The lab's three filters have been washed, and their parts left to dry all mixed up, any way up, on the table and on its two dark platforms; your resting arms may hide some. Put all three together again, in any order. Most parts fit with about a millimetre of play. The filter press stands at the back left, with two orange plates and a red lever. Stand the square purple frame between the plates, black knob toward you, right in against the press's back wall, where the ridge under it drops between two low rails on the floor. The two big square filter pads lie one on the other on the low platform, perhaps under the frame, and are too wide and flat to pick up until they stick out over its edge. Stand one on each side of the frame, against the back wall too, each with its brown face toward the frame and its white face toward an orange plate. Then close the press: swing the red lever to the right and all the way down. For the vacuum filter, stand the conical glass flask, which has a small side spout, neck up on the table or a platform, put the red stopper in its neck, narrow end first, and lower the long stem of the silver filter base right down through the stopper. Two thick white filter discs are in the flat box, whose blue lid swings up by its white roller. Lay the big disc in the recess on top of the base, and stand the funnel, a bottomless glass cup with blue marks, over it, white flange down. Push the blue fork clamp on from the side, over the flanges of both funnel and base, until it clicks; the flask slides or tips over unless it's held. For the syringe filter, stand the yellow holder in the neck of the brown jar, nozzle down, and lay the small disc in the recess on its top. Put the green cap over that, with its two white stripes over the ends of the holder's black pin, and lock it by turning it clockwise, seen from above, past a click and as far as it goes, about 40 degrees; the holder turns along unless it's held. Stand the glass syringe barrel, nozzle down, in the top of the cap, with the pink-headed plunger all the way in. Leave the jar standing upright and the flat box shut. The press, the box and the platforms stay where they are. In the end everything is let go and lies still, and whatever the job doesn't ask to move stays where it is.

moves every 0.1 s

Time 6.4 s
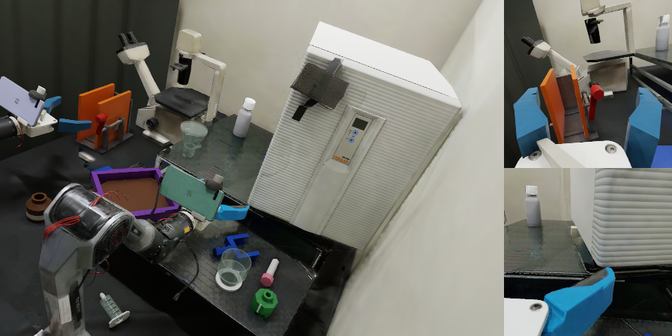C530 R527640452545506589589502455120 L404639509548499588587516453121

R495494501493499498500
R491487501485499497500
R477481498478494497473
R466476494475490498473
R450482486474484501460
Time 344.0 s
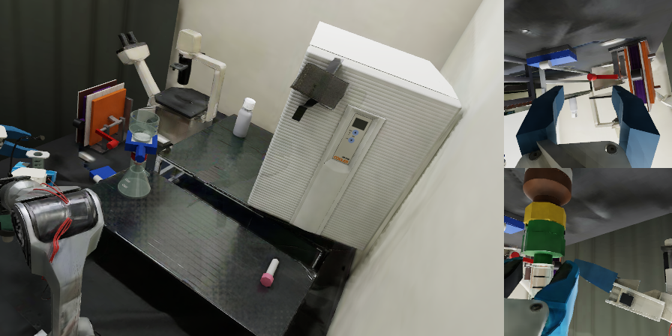C530 R406655446474549583404497471038 L385659479566540564436485575060

R517483479499504503500
R531477478499510505500
R551474485498519511500
R565474491498525516500
R573478492497529520500
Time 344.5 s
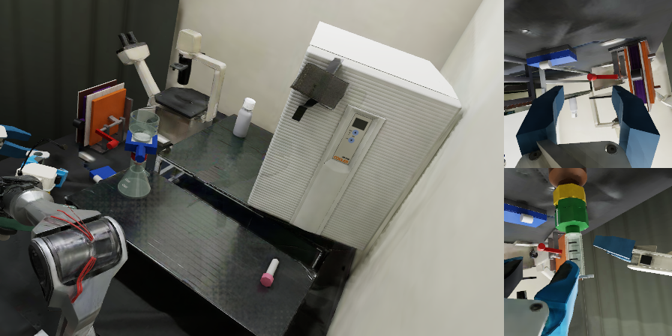C530 R420643438481546587402483488038 L385659479566540564436485575060

R577481491496531522500
R579486487495532524500
R579490484495533525500
R578495480495534525500
R577499477495534526500
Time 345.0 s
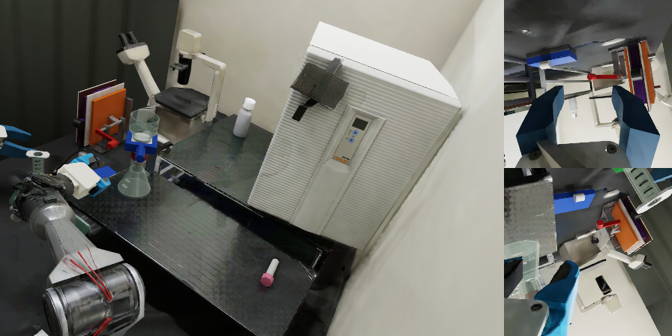C530 R450635433505546588418451531038 L385659479566540564436485575060

R577502473495535527500
R576504471496536527500
R572504469496538528500
R571501468497540528500
R569498469499541528505
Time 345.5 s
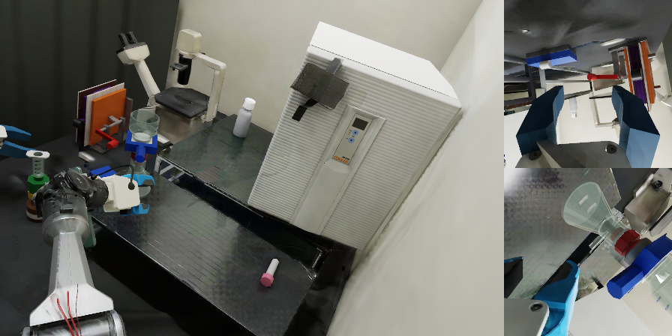C530 R481635422531557576468430565039 L385659479566540564436485575060

R567497471500542527505
R566495473500542525505
R566495475500543524500
R566498476501542524506
R567502477502542524505
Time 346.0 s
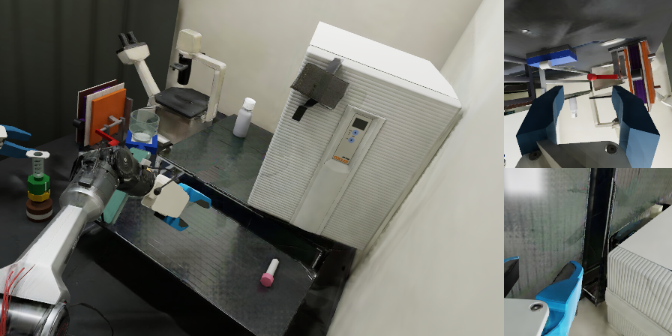C530 R511631411551569552535429561048 L385659479566540564436485575060

R566507476503540523500
R565508475504539523500
R562514471505537524500
R559519468507535525500
R551525466512533528500
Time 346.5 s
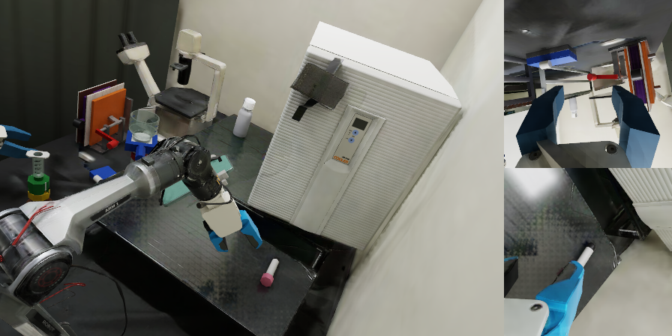C530 R540635398549583528581445521049 L385659479566540564436485575060

R544529465516531530500
R533527471522527531500
R524524478527524531500
R519513489533520527500
R518503498537518524500
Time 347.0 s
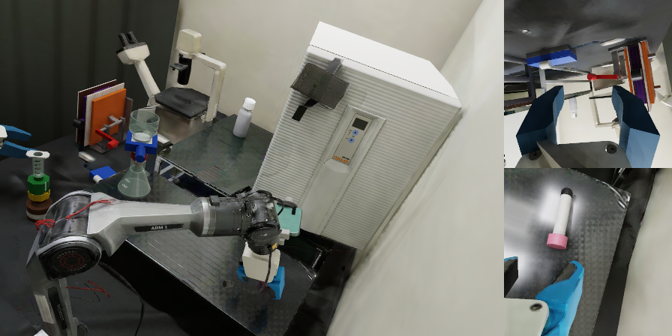C530 R554644385527587541594485471049 L385659479566540564436485575060

R515501513527511515500
R511504525516504508500
R504504523507499504500
R503502514504499502500
R503500508
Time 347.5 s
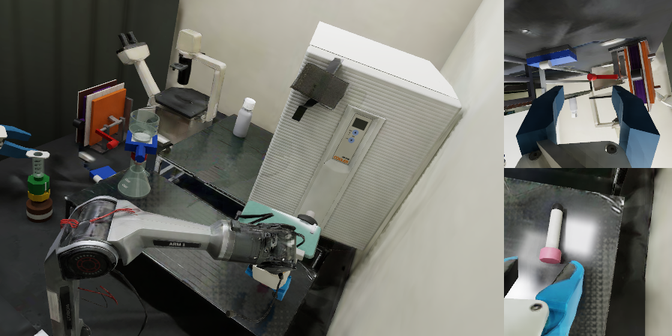C530 R557646389521582553593500464049 L385659479566540564436485575060

R504498506
R504498506
R504498506
R503498505
R502498503
